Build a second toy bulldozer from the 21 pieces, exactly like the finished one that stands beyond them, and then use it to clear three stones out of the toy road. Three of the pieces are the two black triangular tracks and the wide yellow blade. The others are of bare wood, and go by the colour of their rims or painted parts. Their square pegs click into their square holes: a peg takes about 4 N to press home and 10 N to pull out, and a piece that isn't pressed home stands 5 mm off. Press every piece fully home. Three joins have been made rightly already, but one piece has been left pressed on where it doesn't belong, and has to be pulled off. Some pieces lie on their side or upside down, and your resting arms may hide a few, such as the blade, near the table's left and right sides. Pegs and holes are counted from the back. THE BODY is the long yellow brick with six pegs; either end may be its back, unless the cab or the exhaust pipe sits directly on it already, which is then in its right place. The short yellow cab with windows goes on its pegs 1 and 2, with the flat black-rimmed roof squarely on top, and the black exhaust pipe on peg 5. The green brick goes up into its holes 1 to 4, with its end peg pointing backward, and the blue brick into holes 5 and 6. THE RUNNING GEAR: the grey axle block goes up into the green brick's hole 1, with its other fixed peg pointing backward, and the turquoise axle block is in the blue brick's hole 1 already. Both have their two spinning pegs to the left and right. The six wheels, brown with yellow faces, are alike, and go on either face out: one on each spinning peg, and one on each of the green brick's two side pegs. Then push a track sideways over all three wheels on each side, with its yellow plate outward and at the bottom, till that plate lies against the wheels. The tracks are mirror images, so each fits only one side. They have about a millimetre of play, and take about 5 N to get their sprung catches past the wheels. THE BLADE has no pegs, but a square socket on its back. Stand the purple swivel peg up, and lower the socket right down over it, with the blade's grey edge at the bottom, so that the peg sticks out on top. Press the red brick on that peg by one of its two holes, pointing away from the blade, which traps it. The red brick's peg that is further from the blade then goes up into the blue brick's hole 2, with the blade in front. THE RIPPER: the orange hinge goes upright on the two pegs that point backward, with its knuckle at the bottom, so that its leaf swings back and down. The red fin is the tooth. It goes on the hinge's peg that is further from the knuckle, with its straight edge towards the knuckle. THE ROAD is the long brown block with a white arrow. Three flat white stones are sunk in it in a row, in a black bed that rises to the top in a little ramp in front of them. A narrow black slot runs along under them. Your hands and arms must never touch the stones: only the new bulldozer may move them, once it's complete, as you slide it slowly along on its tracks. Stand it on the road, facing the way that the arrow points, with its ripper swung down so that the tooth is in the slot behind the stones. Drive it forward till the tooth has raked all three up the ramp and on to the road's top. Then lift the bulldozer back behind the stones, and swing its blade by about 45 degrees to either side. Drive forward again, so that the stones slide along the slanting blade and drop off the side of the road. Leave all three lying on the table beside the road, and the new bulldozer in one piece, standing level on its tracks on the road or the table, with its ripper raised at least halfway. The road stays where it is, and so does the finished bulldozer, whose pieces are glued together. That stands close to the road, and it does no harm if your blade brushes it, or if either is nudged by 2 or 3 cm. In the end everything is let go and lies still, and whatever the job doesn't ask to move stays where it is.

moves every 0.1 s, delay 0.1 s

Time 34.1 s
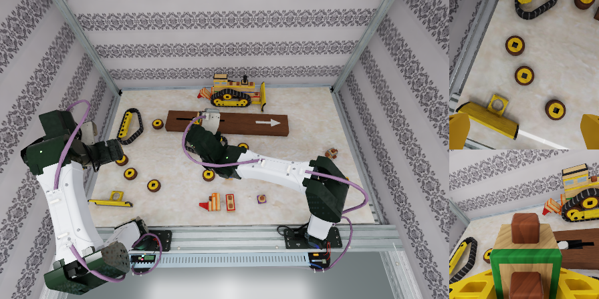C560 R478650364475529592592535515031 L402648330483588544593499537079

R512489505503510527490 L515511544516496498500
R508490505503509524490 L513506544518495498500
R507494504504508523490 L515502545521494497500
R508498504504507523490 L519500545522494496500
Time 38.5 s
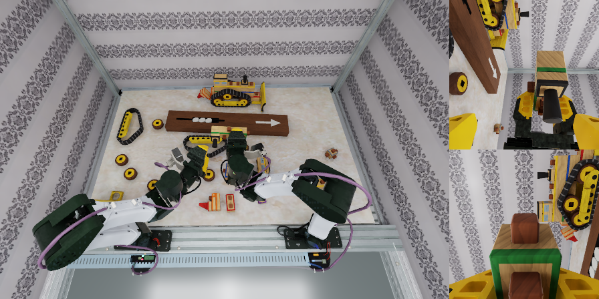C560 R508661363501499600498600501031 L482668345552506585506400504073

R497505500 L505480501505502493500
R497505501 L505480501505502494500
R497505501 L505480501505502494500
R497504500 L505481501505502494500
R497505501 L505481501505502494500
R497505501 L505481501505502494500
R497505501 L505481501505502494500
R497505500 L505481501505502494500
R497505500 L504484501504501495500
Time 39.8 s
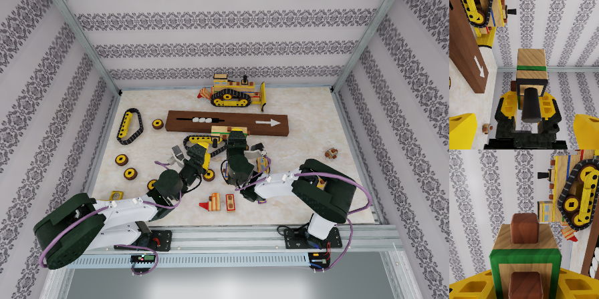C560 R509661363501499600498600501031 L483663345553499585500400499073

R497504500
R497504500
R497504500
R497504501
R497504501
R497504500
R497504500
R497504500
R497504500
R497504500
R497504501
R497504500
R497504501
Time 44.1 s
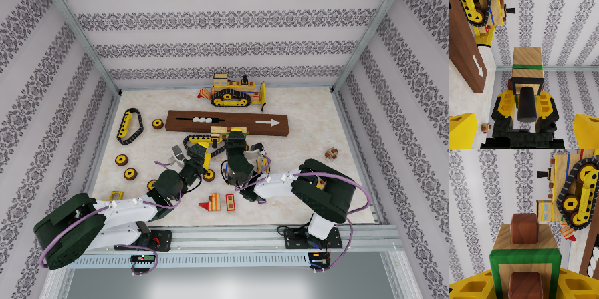C560 R508661363501499600499600501031 L483663345553499585500400499073

R499503500 L506493515502498502500
R499502500 L509487516504499501500
R499502500 L510489515504500500500
R499502500 L512492515503501501500
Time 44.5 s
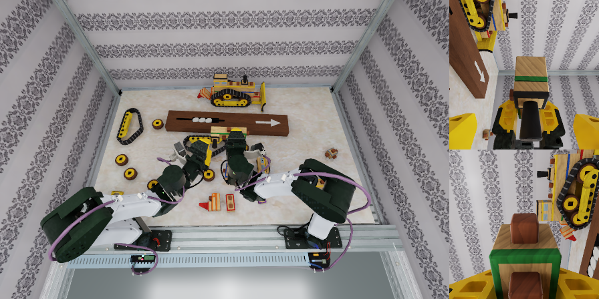C560 R508661363501499600499600501031 L485664350551501586502400500073

R499503500 L510491509503501500500
R499503500 L508488508504501500500
R499502500 L507489508504501500500
R499502500 L508491510503501500500
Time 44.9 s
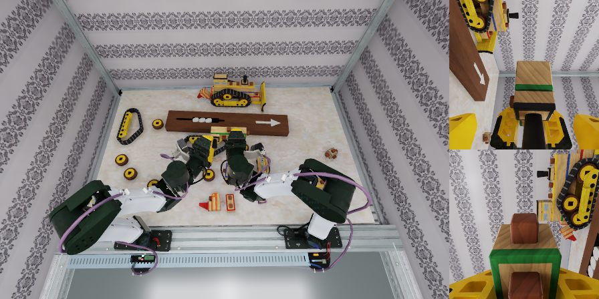C560 R508661363500499600499600501031 L487664353551501586502400500073

R499502500 L508491509503501500500
R499502500 L508490509503501500500
R499502500 L507490506503501499500
R499502500 L505491504503501500500
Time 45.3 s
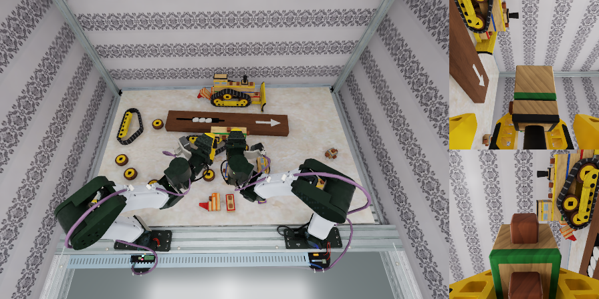C560 R508661363500499600499600501031 L488664355551501586502400500073

R499502500 L504493503502500499500
L503494502
L503494503
L502493502
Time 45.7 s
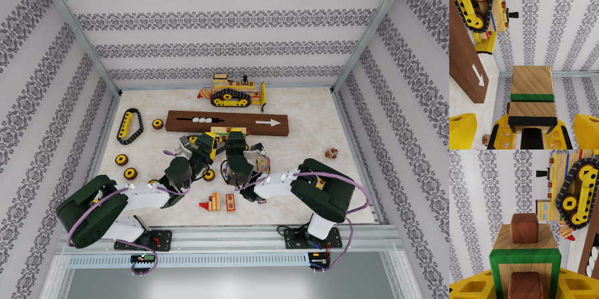C560 R508662363500499600500600501031 L488664356551501586503400500073

L502493502
L502493502
L502493502
L502493502
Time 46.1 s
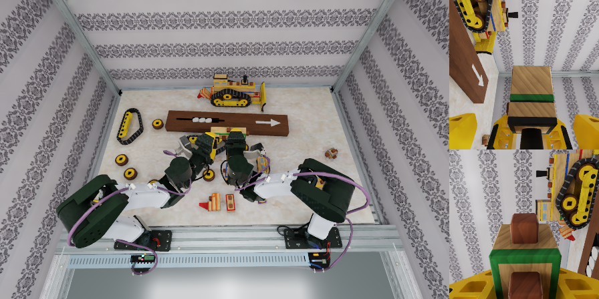C560 R508662363500499600500600501031 L488664356551501586502400500073

L502493502
L502493502
L502494502
L502494502
L502493502
L502494502
L502494502
L502494502
L502494502
L502494502
L502494502
L502494502
L501496501
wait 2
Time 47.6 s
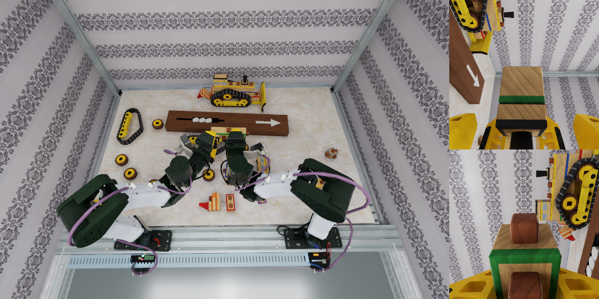C560 R508662363500499600500600501031 L489662356551499586501400498073

L500500500500500501460
L500500500500500501460
L500500500500500501460
L500500500500500501466
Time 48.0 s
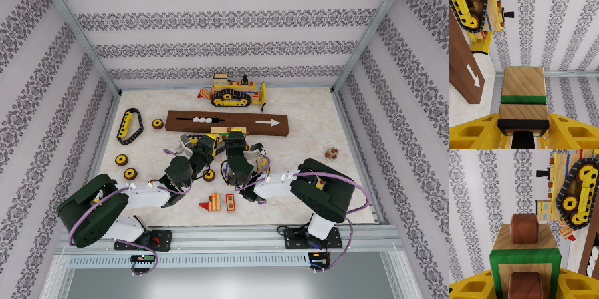C560 R508662363500499600499600501031 L489663356551500586501400499031

L500499500500500501470
L500499500500500501470
L500499500500500501470
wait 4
R507500504500504500490 L506501495500503500490
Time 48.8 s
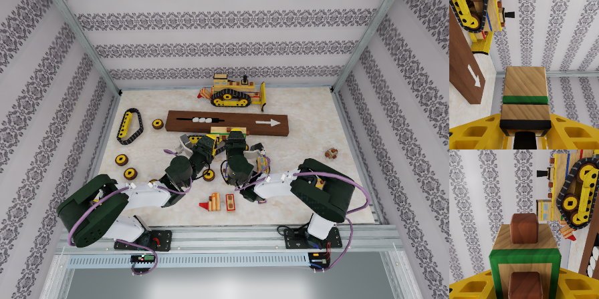C560 R508662363500499600499600501031 L489663356551500586502400499030

R515499507500507501490 L511503490499507500490
R514499507500507501490 L511503489499507500490
R518498509500509501490 L513504487499509500490
R522498511500511501490 L515505484499511501490
R523498511500511501490 L516505483499511500490
R526498512500513501490 L518506481499513501490
R529498513500514501490 L520507479499514501490
R529498513500514501490 L520507479499514501490
R531497514500516501490 L521507477498515501490
R534497515500517501490 L523508475498517501490
R537497516500518501490 L525509473498518501490
R539497517500519502490 L526509471498519501490
R539497517500519501490 L526509471498519501490
R538497516500519501490 L525509471498518501490
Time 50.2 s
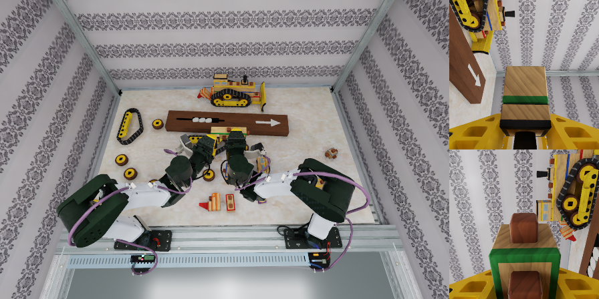C560 R508662363501499600499600501031 L489663356552500586502400499031

R538497516500519501490 L525509471498518501490
R538497516500519501490 L525509471498518501490
R538497516500519501490 L525509472498518501490
R538497516500519501490 L525509472498518501490
R538497516500519501490 L525509471498518501490
R538497516500519501490 L525509471498518501490
R538497516500519501490 L525509472498518501490
R538497516500519501490 L525509472498518501490
R540497517500520501490 L526509470498519501490
R542497518500521501490 L527510468498520501490
R543497518500522501490 L528510467498521501490
R544496518500522502490 L529510466498521501490
R545496519500523502490 L529511466498521501490
R546496519500523502490 L530511465498522501490
R547496519500523502490 L530511464498522501490
R547496519500524501490 L530511464498522501490
R548496519500524501490 L531511464498523501490
R548496520500524501490 L531511463498523501490
R548496520500524501490 L531511463497523501490
R548496519500524501490 L531511463497523501490
R548496519500524501490 L531511463497523501490
R548496519500524501490 L531511463498523501490
R548496519500524501490 L531511463498523501490
R548496519500524501490 L531511463498523501490
R548496519500524501490 L531511463498523501490
R548496519500524501490 L531511463498523501490
R548496519500524501490 L531511463498523501490
R548496519500524501490 L531511463498523501490
R537497515500519501490 L524509472498518501490
R528497512500514501490 L518507479499513501490
R527497512500514501490 L517507480499513501490
R521498509500511500490 L513505485499510500490
R516498507500508500490 L510504488499507500490
R512498506500506500490 L507503491499505500490
R512498506500506500490 L507503491499505500490
R509499504500505500490 L505503493500504500490
R506499503500503500490 L503502495500503500490
R504499502500502500490 L502501497500501500490
R501499501500501500490 L500501499
R499499499500499500490 L498500500500499500490
R497500498 L498500501
R498500499
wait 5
L499500500500499500514
L499500500500499500514
L499500501500499500513
R500498500
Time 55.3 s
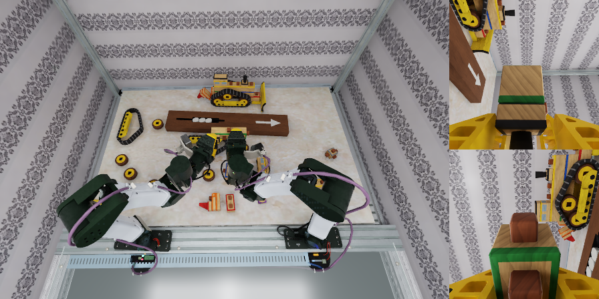C560 R508663363501500600500600500031 L489663356552500585502400499043

R500496500
R501495500
R500495500
R500496500
R500496500
R500495500
R500495500
R500495500
R500496500
R500495500
R500496500
R500496500
R500496500
R500496500
R500496500
R500496500
R500496500
R500496500
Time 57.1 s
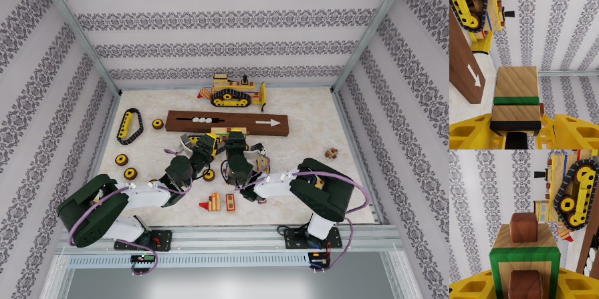C560 R508663363501500600500600500031 L489663356552500586502400499044

R500496500
R500496500
R500496500
R500496500
R500496500
R500497500
R500498500
R500498499
